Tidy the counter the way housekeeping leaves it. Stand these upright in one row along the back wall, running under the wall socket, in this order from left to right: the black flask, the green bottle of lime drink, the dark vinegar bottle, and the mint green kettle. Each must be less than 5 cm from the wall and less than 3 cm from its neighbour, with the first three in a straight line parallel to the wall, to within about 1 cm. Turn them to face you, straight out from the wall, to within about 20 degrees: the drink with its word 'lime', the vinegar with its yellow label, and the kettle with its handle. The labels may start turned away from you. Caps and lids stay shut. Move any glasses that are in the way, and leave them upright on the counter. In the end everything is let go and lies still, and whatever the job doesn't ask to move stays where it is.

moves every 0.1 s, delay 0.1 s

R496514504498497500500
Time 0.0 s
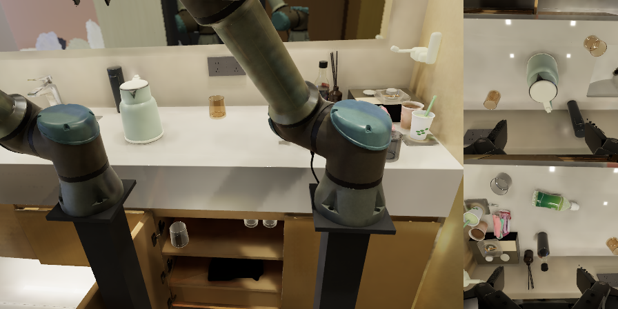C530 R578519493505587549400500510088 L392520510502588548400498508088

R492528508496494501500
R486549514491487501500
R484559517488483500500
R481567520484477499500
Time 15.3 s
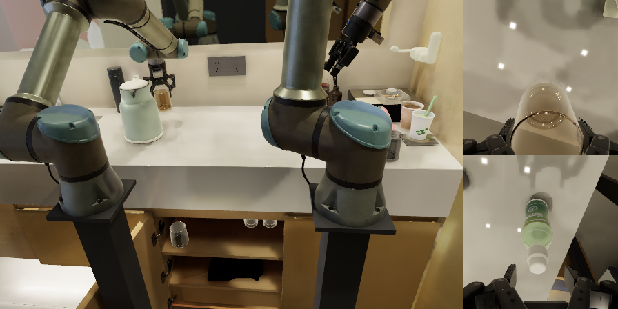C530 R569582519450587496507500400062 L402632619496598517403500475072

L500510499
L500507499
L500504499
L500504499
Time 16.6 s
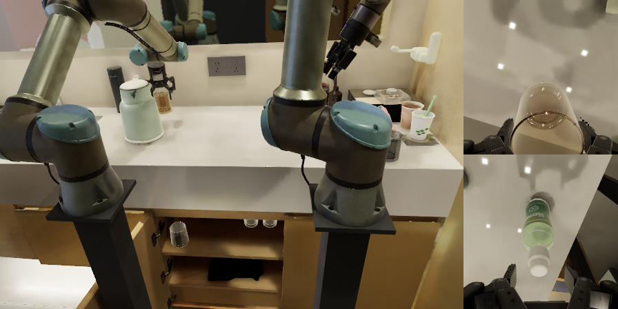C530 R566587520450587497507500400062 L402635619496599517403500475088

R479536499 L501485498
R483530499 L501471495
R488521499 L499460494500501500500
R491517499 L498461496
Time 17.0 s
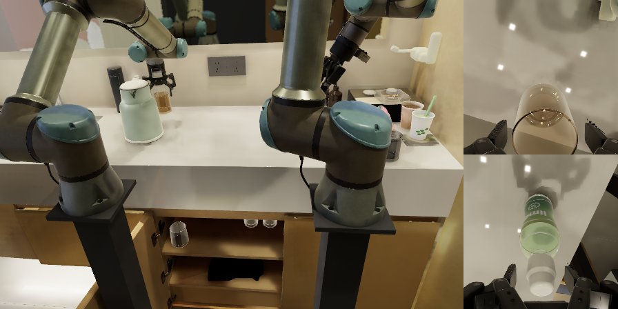C530 R559598520450587496507500400062 L402628617496599516403500475088

R495509499500501501460 L487456498501504500500
R497505499500501501460 L477448500502506500500
R499501500500500500460 L463440502502510500500
R500501500499500500460 L457436503502511500500
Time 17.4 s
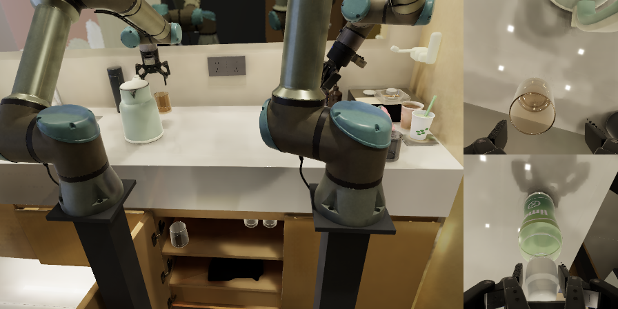C530 R558600520450586497507500400038 L395612616497598517402500483088

R500501500499500500462 L446439506502513500500
R500501500500500500462 L442444508502513500500
R500498499500500500462 L435457512502513500500
R500494499 L432465514502512500500
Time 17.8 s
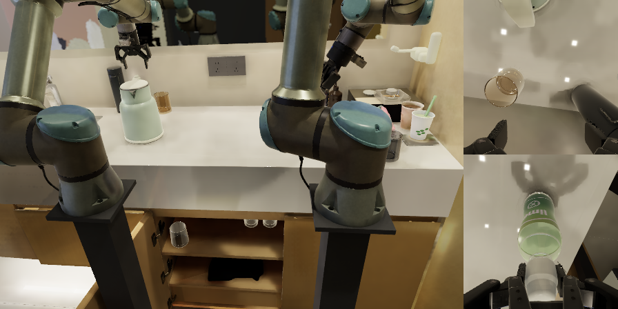C530 R558600520450587497507500400038 L374593618500598519400500499088

R500486499 L435478514502510500500
R501479501 L443486513501508500500
R501478501 L460493510500505500500
R500481501 L472496508
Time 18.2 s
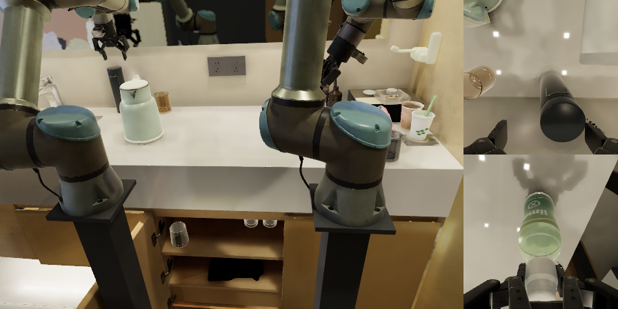C530 R558594519450586496507500400038 L353586622502598520400500510088

R500488501 L487499503
R500494501 L494499501
hold
hold
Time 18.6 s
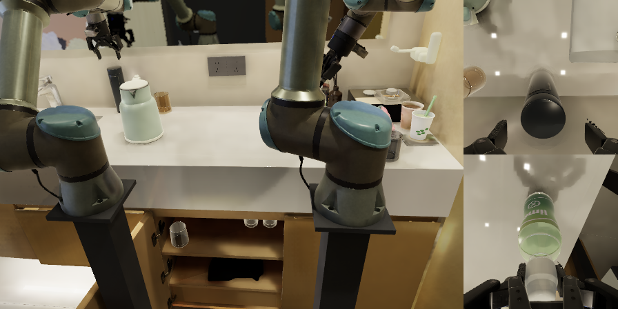C530 R558591519450587496507500400038 L349586623502598520401500510088

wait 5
R492500508500503500490
R484501516500506500490
R470501531500512500490
R462503538500516500490
R453502546500523501490
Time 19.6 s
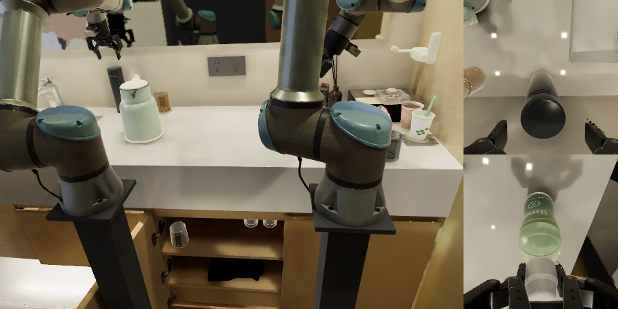C530 R549591528450587503494500400038 L349586623502598520401500510088

R452503547500526501490
R451503548500530501490
R451503548500532500490
R452502547500534500490
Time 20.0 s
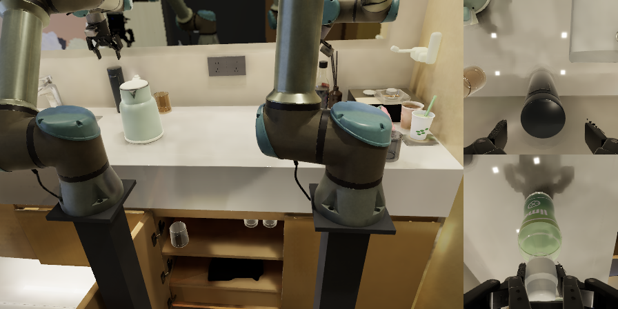C530 R532591546454586521459501409038 L349586623502598520401500510088

R452503546499535500490
R453503546499535501490
R454501548500536501490
R455502547500536500490
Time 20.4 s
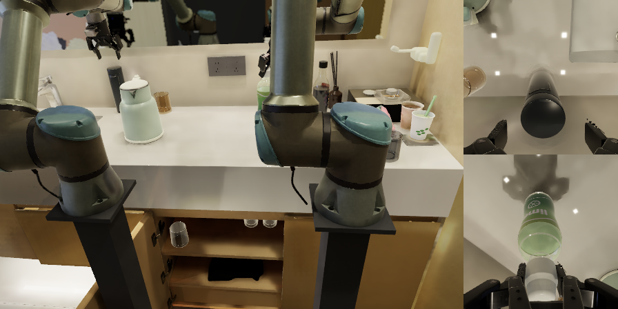C530 R514591562467586538424500435038 L349586623502598520401500510088

R455502547500537500490
R454503547500536500490
R454503547500536500490
R454505547500535500490
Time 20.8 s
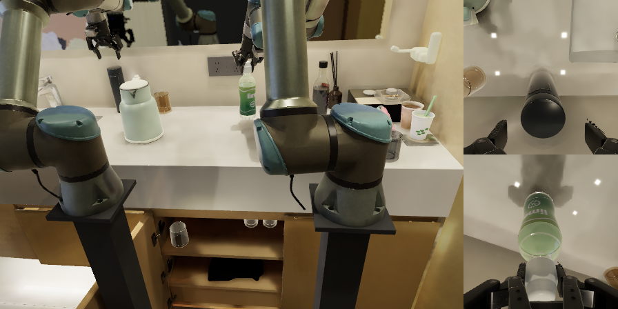C530 R497591579488586549403500476038 L349586623502598520401500510088

R454506547500534500490
R454508547500532500490
R454508548500531500490
R455510546499527500490
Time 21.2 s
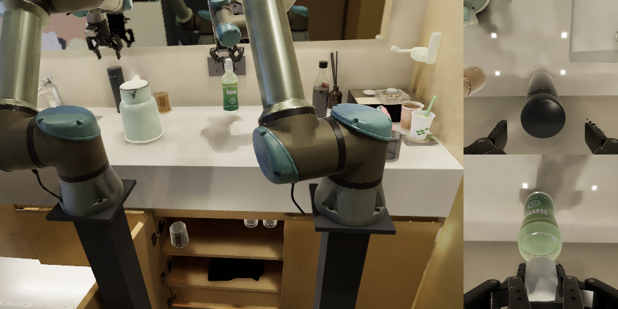C530 R480593596509586550401500517038 L349586623502598520401500510088

R455510546500525500490
R463510537500518500490
R470510530500514500490
R483510518499507500490
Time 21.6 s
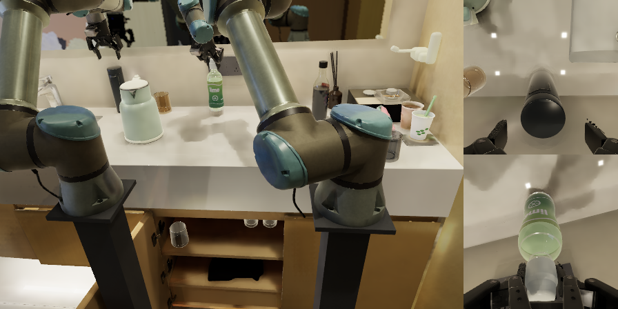C530 R466595610521586546409500541038 L349586623502598520401500510088

R488511512500504500490
R496512504
R498512502
R501508501
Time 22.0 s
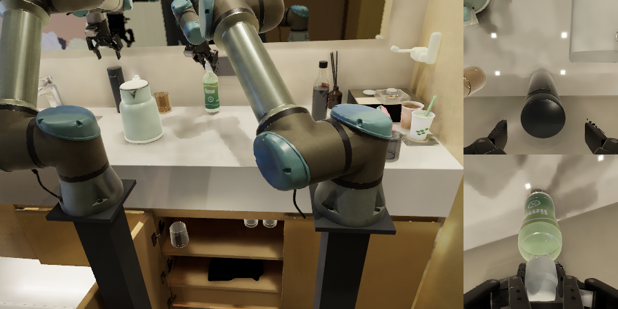C530 R462598613522586545410499545038 L349586623502598520401500510088

R501507500
R501505500
R501505500
R501503500
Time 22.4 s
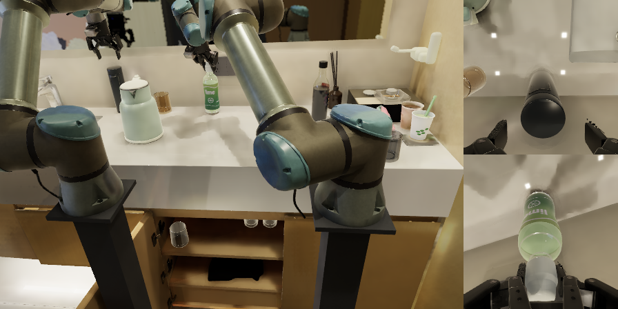C530 R462599613522586545411499545038 L349586623502598520401500510088

hold
hold
hold
R500501500499500500514 L501509503
R500501500499500500514 L501518505
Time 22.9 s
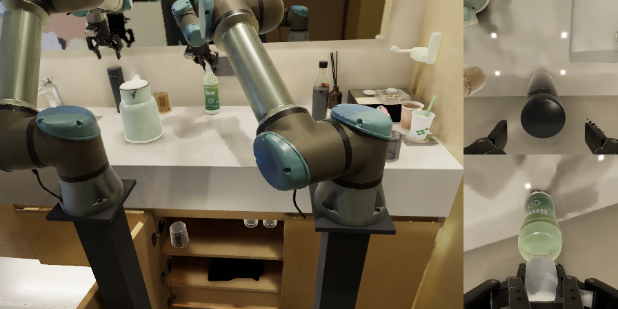C530 R463600613522586545411500545038 L349586623502598520401500510088

R500501500499500500514 L502532507
R500501500500500500510 L502540507
R496486493 L503538507
R492473486 L502531506
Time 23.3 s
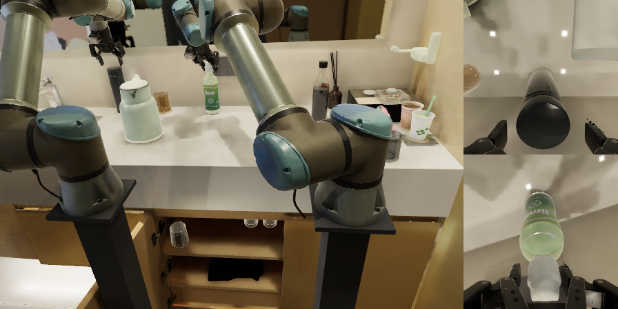C530 R463600613522587545411500545052 L350597626502598521401500510088

R491463481 L502523504
R493463483500499500500 L501519502
R508469482499494500500 L501512501500500500460
R520472481499490501500 L501508500500500500460
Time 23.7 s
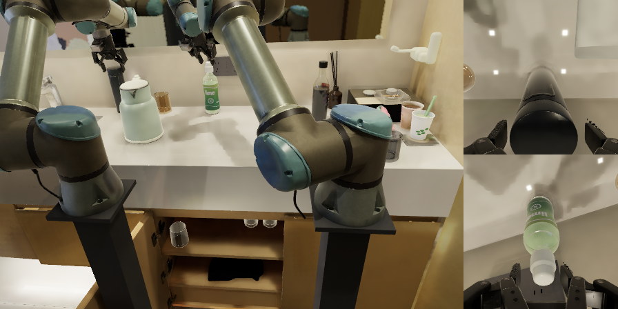C530 R461588606522587544410501543052 L350603627502598521401500510087

R542475479498481501506 L501505500500500500460
R554476478497476502506 L501504499499500500460
R566481476495469501506 L501504499499500500460
R567483477495467501500 L501504499499500500460
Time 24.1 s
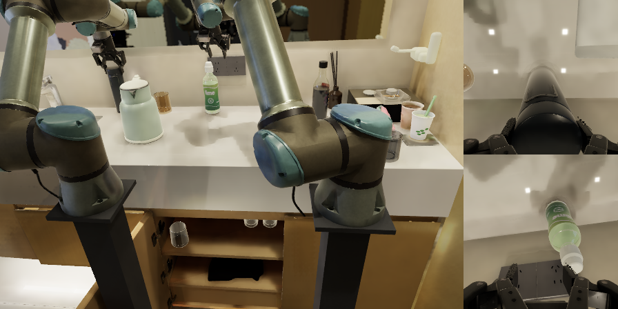C530 R479581599507589545401500516059 L350603627502598521401500510069

R568489479494463500500 L501500500500500500460
R568491480494462500500 L501497500
R568496481494460499500 L501489499
R567497482494460498500 L501480499
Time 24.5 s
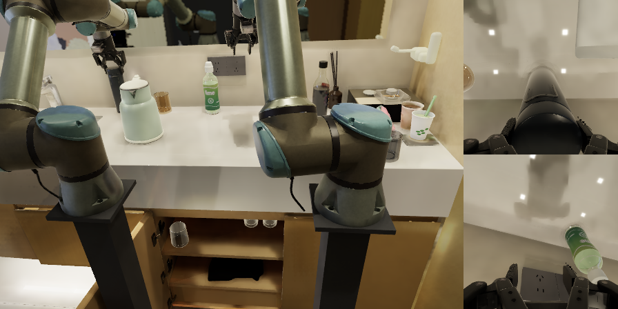C530 R504578592488592536405500469059 L350603627502598520401500510069

R567499483494459497500 L500476500
R567499483494459496500 L500477501
R568498484496460496500 L500486501
R568498484496460495500 L500491501
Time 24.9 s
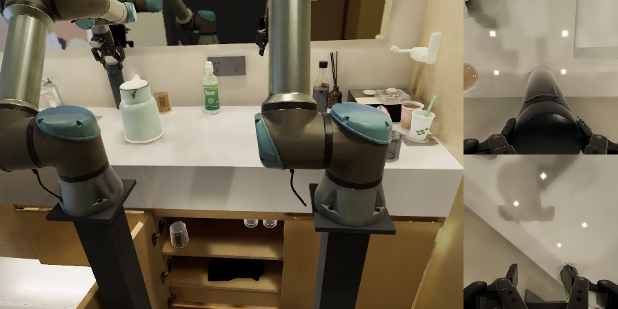C530 R529579586478595520433500426059 L350596627502598520401500510069

R570498483497462495500 L500495501
R571499483497462494500 L500496501
R573499482498465495500 L500496501
R573498482498466495500 L500496501
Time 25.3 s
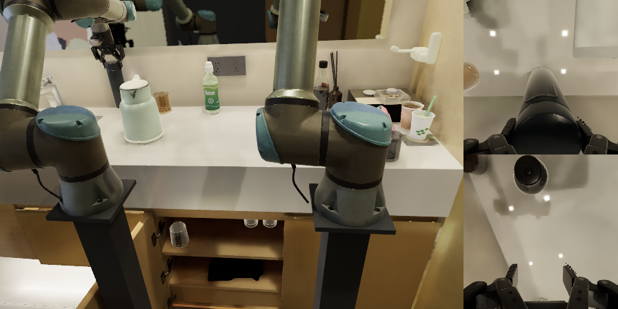C530 R554579580478597506474500403059 L350596627502598521401500510069

R566497483499473496500 L500497500
R559497485500478496500 L500498500
R542498489500487498500
R530499492500491498500
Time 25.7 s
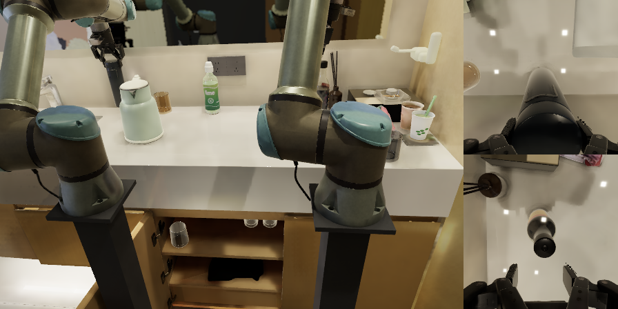C530 R576578575482598499504500400059 L350595627502598521401500510069

R513500496500497499500
R506499498
hold
R500497500
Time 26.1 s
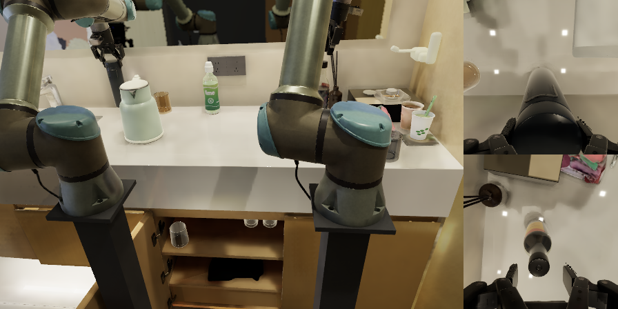C530 R580579574483599499507500400059 L350595627502598521401500510069

R500497500
R500497500
R500498500
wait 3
L507492495500501500490
L515485490500502500490
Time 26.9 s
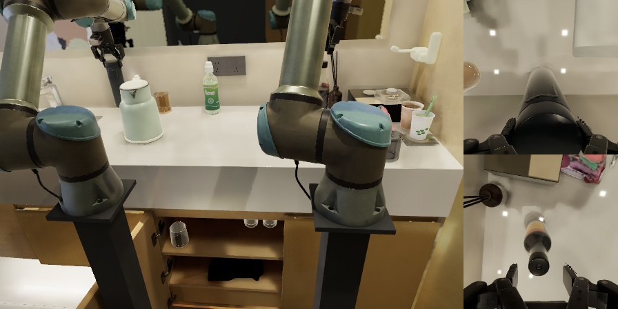C530 R580578574483599499506500400059 L350595627502598521401500510069

L529474482500505500490
L538469477500507500490
L548466474500510500490
L553466474499511500490
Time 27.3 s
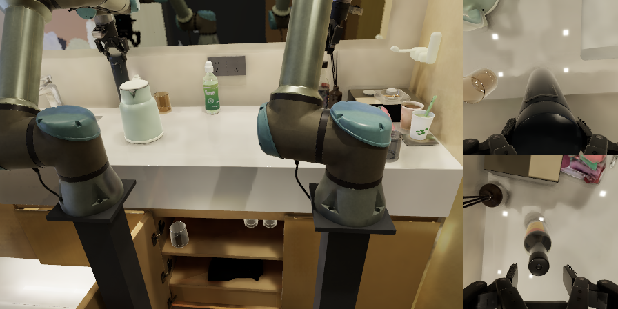C530 R580578574483599499506500400059 L363584620504598521402500518069

L558471476499513500490
L561474478500514500490
L564481481500514500490
L566484484500515500490
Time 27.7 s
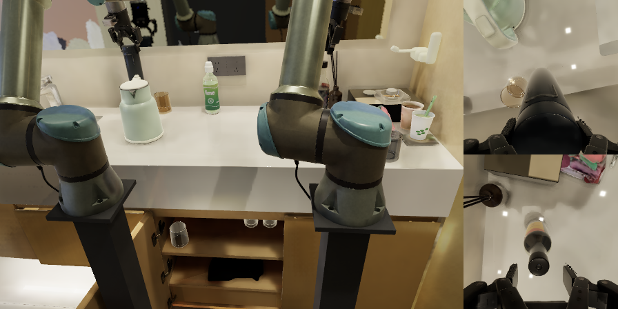C530 R580578574483599499506500400059 L384575612507598520406500535069

L567491488500515500490
L568497490500515500490
L568507494500514500490
L568514496499515500490
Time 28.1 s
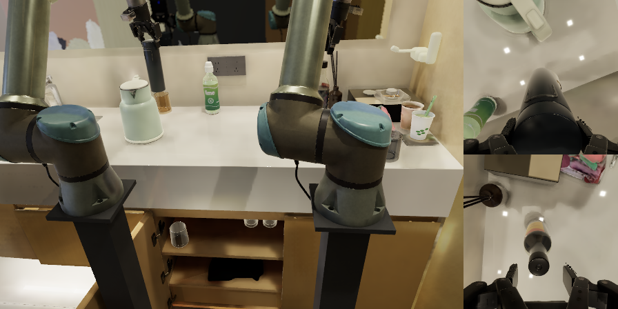C530 R580578574483599499506500400059 L409573609510598518414500551069

L563528501500514500490
L559539505499514500490
L550548509500512500490
L545552511499511500490
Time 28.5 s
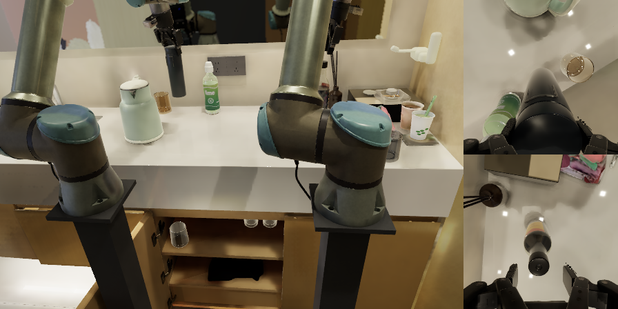C530 R580578574483599499506500400059 L430584610513598516424500565069

L533548511500508500490
L526542509499506500490
L515530507500503500490
L510525505
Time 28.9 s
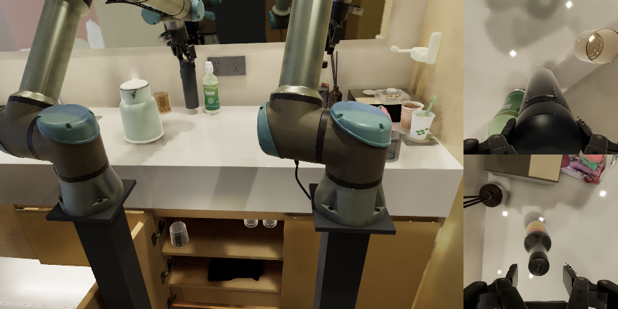C530 R580578574483599499506500400059 L440598614515598515430500571069

L504518502
L502516500
L501510499
L500506500
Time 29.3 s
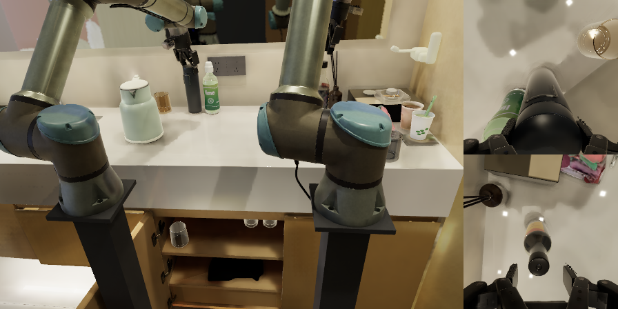C530 R580578574483599499506500400059 L441603615515598515430500572069

L500504499
L500504499
L500504499
L500504499
L500504499
L499504499
R497512500 L499504499499501500514
R495525500 L499504499499501500514
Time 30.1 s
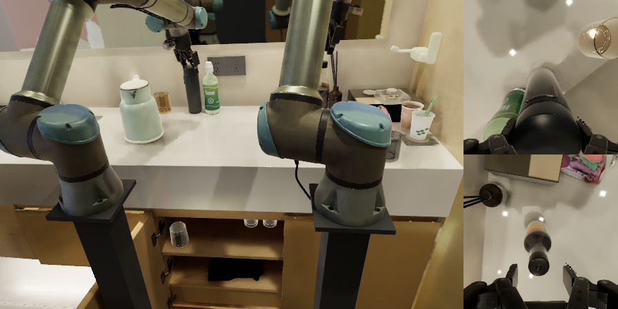C530 R580579574483599499506500400059 L441603615515598515430499572069

R492536499 L500504499499501500514
R492540499 L500504500499500500511
R493533499 L498487498
R495525499 L496471496
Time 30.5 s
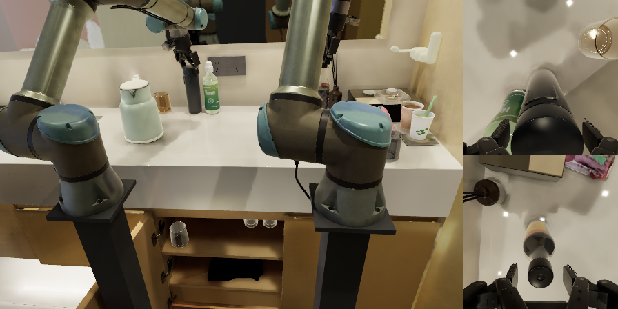C530 R578590574483599499506501400059 L441604614515598514431500572083

R497513499499500501460 L493465494500499500500
R498508499499500501460 L492470495500498500500
R499504499499499501460 L482476489498493502500
R500504499499499500460 L472476482497488504500
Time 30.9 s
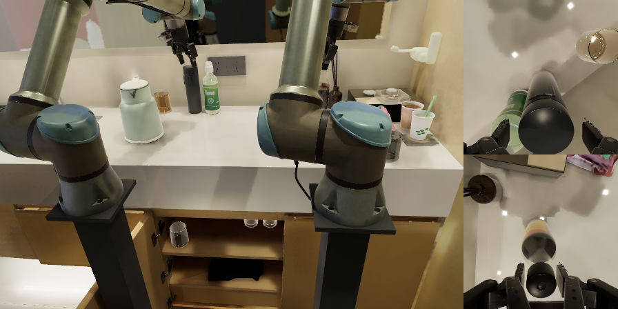C530 R577593574483598499506500400033 L438594612514598513429501570083

R500504499499500500467 L457476472494478506460
R500503499500500500467 L448479465491472507460
R500500499500500500467 L441485460487465507460
R499496499 L441490459486464507473
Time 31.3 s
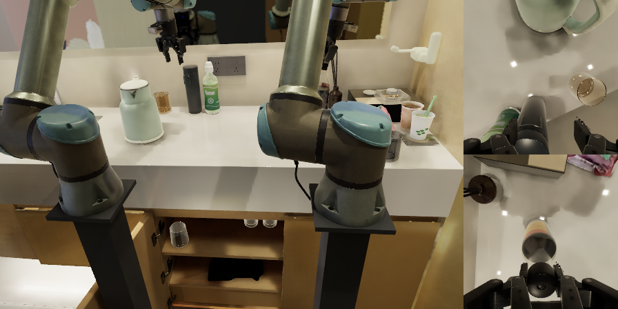C530 R577593574483599499507501400033 L421587599503600504410501543052

R499488499 L441493459485463505488
R500480500 L440491459485464504500
R500477500 L445490462487469501500
R500480500 L451489466489474500500
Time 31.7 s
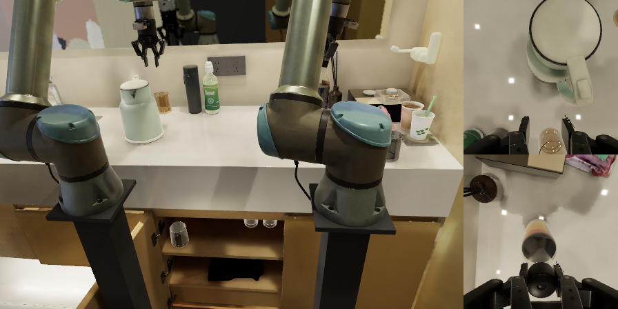C530 R577588574482598499507500400033 L400585584500599485400500499040

R500488500 L465492475493484499500
R500494501 L474495482496490500500
R500498500 L489497492499497500500
L495497497
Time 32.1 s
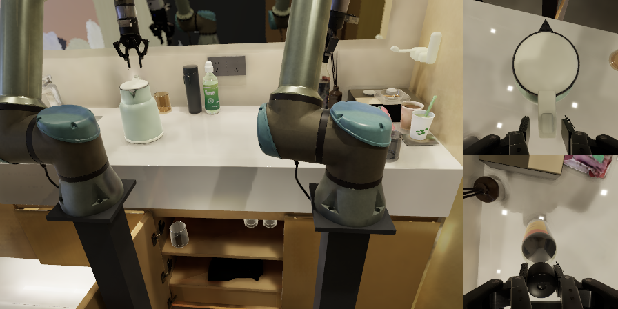C530 R577586574483598499507500400033 L390583577503598479401500483040

L500498500
L500498500
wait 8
R490500504500504500490
R480501508500508500490
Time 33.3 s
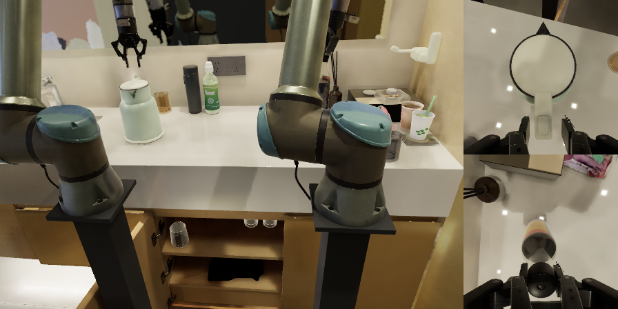C530 R576585574483598499506500400033 L390583577503598479401500484040

R462501516500517500490
R452503519500522500490
R442505522499531501490
R441506522499535501490
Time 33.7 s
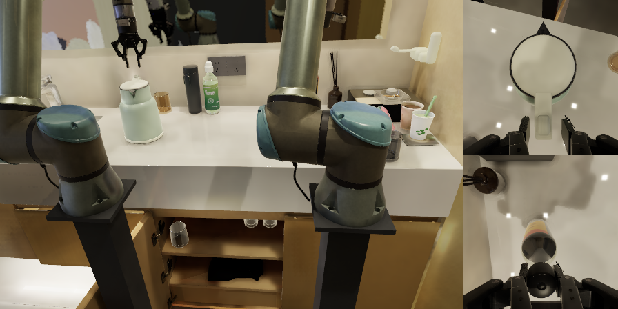C530 R561585580483599504480501402033 L390583577503598479401500484040

R440506523499540501490
R441505523500541500490
R444505522500542500490
R445503522500543500490
